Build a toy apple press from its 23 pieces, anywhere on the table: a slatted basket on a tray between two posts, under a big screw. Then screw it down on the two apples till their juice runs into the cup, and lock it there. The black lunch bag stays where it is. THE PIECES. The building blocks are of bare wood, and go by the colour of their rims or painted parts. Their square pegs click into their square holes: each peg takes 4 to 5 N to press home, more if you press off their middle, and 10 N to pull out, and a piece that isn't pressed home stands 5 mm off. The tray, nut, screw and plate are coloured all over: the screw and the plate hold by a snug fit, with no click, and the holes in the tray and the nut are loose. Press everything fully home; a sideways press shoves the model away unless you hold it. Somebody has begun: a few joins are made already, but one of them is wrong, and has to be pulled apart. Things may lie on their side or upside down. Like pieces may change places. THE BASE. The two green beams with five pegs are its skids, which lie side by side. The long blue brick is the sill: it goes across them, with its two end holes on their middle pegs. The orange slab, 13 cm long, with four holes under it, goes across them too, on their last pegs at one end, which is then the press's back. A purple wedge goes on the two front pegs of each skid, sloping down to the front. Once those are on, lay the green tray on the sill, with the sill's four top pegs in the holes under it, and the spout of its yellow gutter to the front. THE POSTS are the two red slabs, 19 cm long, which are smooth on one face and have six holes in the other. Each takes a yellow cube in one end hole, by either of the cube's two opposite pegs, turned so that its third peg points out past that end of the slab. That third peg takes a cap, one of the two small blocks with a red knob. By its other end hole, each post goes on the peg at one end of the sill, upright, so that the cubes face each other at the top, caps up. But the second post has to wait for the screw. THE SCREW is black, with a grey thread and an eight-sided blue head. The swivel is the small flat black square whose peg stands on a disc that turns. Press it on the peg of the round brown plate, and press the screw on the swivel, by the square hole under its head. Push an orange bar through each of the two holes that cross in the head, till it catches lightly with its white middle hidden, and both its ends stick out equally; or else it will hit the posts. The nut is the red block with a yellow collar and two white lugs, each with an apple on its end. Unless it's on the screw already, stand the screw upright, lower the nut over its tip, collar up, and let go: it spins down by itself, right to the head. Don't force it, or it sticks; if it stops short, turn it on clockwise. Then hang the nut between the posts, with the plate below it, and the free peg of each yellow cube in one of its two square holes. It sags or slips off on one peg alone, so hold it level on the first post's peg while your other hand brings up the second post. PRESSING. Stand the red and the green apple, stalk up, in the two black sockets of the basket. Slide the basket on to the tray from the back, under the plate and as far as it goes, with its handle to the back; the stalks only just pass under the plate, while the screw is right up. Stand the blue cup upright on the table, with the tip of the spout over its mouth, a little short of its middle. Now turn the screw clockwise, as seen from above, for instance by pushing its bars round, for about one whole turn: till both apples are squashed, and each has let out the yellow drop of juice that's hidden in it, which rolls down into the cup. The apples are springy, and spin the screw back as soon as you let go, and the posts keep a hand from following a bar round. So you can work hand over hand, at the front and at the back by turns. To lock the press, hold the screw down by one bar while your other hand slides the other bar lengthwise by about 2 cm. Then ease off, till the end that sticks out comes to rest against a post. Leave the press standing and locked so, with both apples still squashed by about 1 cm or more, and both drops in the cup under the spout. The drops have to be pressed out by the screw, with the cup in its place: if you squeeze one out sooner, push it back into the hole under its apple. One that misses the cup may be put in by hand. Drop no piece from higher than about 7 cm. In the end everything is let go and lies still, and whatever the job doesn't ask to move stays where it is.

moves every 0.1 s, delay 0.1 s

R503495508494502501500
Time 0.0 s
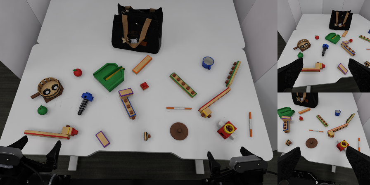C564 R570656277491557582599498513101 L429646283514548587599497486101

R506491516489505501500
R511485527489507501500
R515481535491509500500
R517478540494510499500
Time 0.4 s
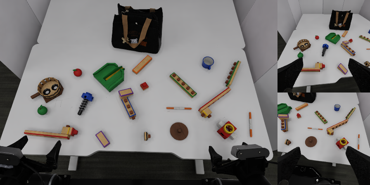C564 R572654281493566575600500509101 L429646283514548587599497486101

R512484528497507499500
R512488530500506497500
R515490534500505494500
R518489542501506492500
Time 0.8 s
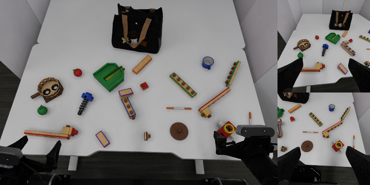C564 R576650291499570571600499502101 L429646283514548587599497486101

R514490533502505494500
R514493534504503492490
R515496537504501489490
R517497543505500487495
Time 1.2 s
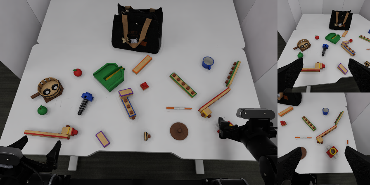C564 R581648301508570571600491498094 L429646283514548587599497486101

R513497533504500490500
R508499534505496489494
R505502538505494487494
R504503539505493487500
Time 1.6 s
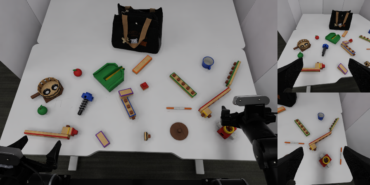C564 R585648312515566573598478499087 L429646283514548587599497486101

R498508539504490487494
R493513540504487487495
R492512533503488489500
R486515531503486490495
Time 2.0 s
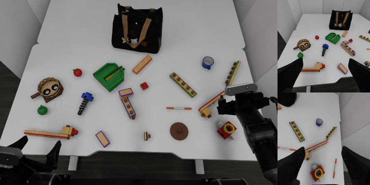C564 R585651325517561577593464509081 L429646283514548587599497486101

R481518532502484491495
R483515526502486493500
R479518523502485494495
R475522522501483493495
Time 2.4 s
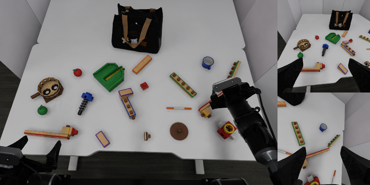C564 R581656335510559580586455522075 L429646283514548587599497486101

R477520519501485495500
R473522516500483496495
R469525513500482497495
R472524510499484498500
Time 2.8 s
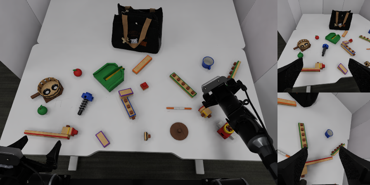C564 R574663341500558581578449537069 L429646283514548587599497486101

R471525507499484498495
R468527504499482498500
R471525503499484500500
R470526499498484501500
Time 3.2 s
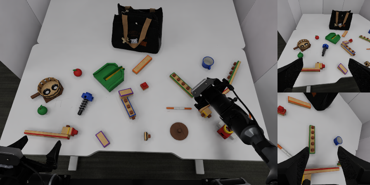C564 R564671344486560579568448552063 L429646283514548587599497486101

R467527496497483502500
R470525495497484502500
R469526491496484503495
R468527488495483504495
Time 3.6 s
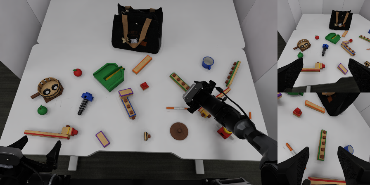C564 R555679343471562573558450565062 L429646283514548587599497486101

R471524487495485504500
R470524483494484505500
R469525480494483505500
R472523481494485505500
